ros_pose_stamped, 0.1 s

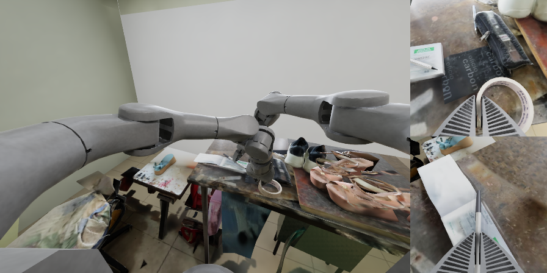R 478 -149 43, 30 24 -92, 60 -80 -1, 6. L 301 -235 43, 40 -28 -87, -56 -83 1, 9. Base. Camera -225 23 551, 89 0 -46, 0 -100 0
right_pose: {position: {x: 0.4783, y: -0.1495, z: 0.0431}, orientation: {x: -0.929, y: -0.311, z: -0.187, w: 0.069}}
right_gripper: {position: 0.0061}
left_pose: {position: {x: 0.3010, y: -0.2348, z: 0.0429}, orientation: {x: 0.925, y: -0.283, z: 0.243, w: 0.079}}
left_gripper: {position: 0.0089}
base: {forward: 0.0000, left: 0.0000, turn_left: 0.000}

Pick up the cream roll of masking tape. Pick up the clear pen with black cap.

right_pose: {position: {x: 0.4740, y: -0.1550, z: 0.0353}, orientation: {x: -0.931, y: -0.311, z: -0.181, w: 0.064}}
right_gripper: {position: 0.0002}
left_pose: {position: {x: 0.3020, y: -0.2358, z: 0.0413}, orientation: {x: 0.925, y: -0.282, z: 0.243, w: 0.080}}
left_gripper: {position: 0.0000}
base: {forward: -0.0001, left: 0.0000, turn_left: 0.000}
